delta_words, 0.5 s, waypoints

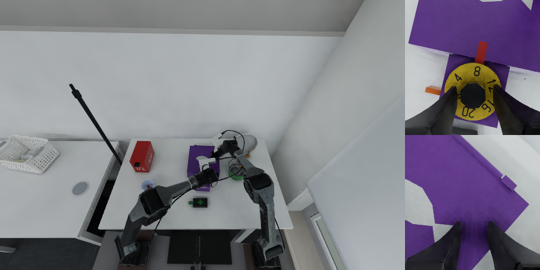R 96 849 590, -26 89 36, 76 -4 65, 29. L 22 844 424, -9 92 39, 98 0 22, 41. Camera 934, 1 75 66, 100 -2 0

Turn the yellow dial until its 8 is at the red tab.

R left 5 down 7 near 13 tipnear 4 ccw 1 open 1 L left 18 up 37 away 9 tipaway 3 tipleft 2 open 1
